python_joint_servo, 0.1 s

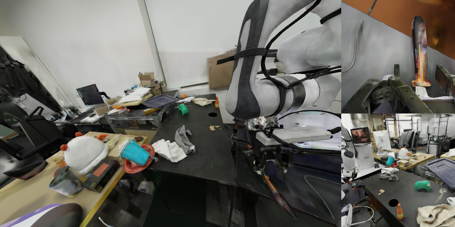R joints 29 10 27 -168 118 157 0, 100 249 49, -23 44 -87, 89 45 -1, 52. Camera 227 539 463, 54 -70 -46, -84 -50 -22
arm.servo_j([0.506, 0.175, 0.473, -2.932, 2.059, 2.738, -0.001])
arm.gripper.move(0.052)

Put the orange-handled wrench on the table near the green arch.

arm.servo_j([0.517, 0.271, 0.436, -2.869, 2.112, 2.753, -0.115])
